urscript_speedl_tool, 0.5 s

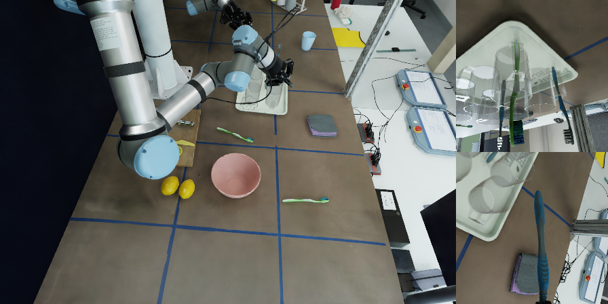R 247 704 834, 62 75 22, 70 -66 27, 6. L 119 771 1302, 64 47 -61, 72 -7 69, 42. Camera 985, 1 82 57, 100 -1 0

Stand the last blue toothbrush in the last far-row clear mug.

speedl(in_tool([0.067, 0.025, 0.036, -0.33, -0.12, -0.96]), a=5) # right
rq_move(255) # right
speedl(in_tool([0.000, 0.000, 0.000, 0.00, 0.00, 0.00]), a=5) # left
rq_move(133) # left
